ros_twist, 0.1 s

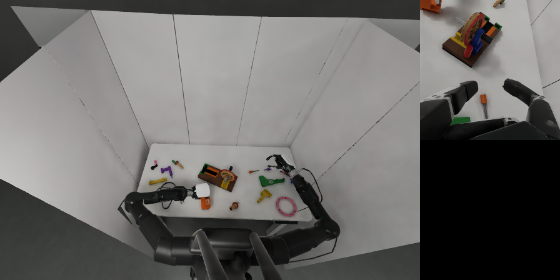R 505 -330 241, 19 79 -58, 94 4 35, 29, tips -8 124 177, -6 176 177, -9 119 109, -35 125 113, -59 129 105. L 347 88 46, 13 2 -99, 11 -99 0, 30, tips 8 124 181, 8 176 179, 12 121 112, 39 124 115, 64 129 106. Camera -107 55 1200, 64 -1 -77, 1 -100 1

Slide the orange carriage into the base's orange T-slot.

right_twist: {linear: {x: 0.000, y: 0.000, z: 0.000}, angular: {x: 0.00, y: 0.00, z: 0.00}}
right_gripper: {position: 0.028}
right_thumb: {thumb_x: 0.000, thumb_y: 0.000, thumb_z: 0.000}
right_index: {index_x: 0.000, index_y: 0.000, index_z: 0.000}
right_middle: {middle_x: 0.000, middle_y: 0.000, middle_z: 0.000}
right_ring: {ring_x: 0.000, ring_y: 0.000, ring_z: 0.000}
right_little: {little_x: 0.000, little_y: 0.000, little_z: 0.000}
left_twist: {linear: {x: 0.013, y: -0.001, z: 0.049}, angular: {x: 0.00, y: 0.00, z: 0.00}}
left_gripper: {position: 0.000}
left_thumb: {thumb_x: 0.000, thumb_y: 0.000, thumb_z: 0.000}
left_index: {index_x: 0.000, index_y: 0.000, index_z: 0.000}
left_middle: {middle_x: 0.000, middle_y: 0.000, middle_z: 0.000}
left_ring: {ring_x: 0.000, ring_y: 0.000, ring_z: 0.000}
left_little: {little_x: 0.000, little_y: 0.000, little_z: 0.000}
